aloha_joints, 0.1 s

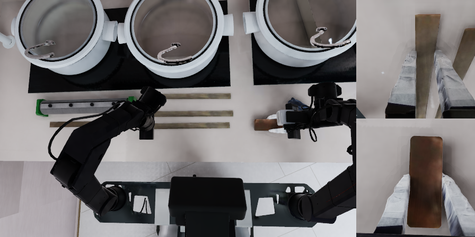R joints -2 107 -49 28 45 -94, 258 -224 28, -2 70 -71, 100 1 -2, 38. L joints -31 108 -60 34 3 -121, 252 190 12, 1 0 -100, 100 2 1, 21. Camera 149 -2 851, 15 11 -98, 2 -99 -11
[-0.534, 1.887, -1.039, 0.600, 0.052, -2.118, 0.21, -0.039, 1.874, -0.862, 0.497, 0.786, -1.636, 0.37]

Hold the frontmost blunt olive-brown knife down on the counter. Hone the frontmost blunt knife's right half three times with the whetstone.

[-0.534, 1.887, -1.040, 0.601, 0.052, -2.118, 0.00, 0.171, 1.807, -0.834, 0.304, 0.758, -1.347, 0.00]
